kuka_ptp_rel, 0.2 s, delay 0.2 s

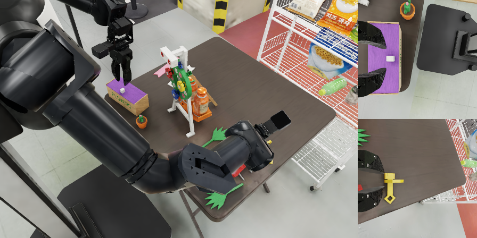R joints -28 -48 40 -68 -82 32 -13, 564 -389 -48, 60 8 -80, -16 -96 -22, 26. L joints -57 51 -87 -93 -30 -31 -69, 324 202 -23, -17 -3 -99, -18 98 0, 45. Camera -38 -644 820, 39 49 -78, 78 -63 0

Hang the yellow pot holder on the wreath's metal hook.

R: PTP_REL {A1 -1.20, A2 1.51, A3 0.77, A4 2.86, A5 1.19, A6 -0.45, A7 1.29}
R: GRIP(26.1)
L: GRIP(45.8)
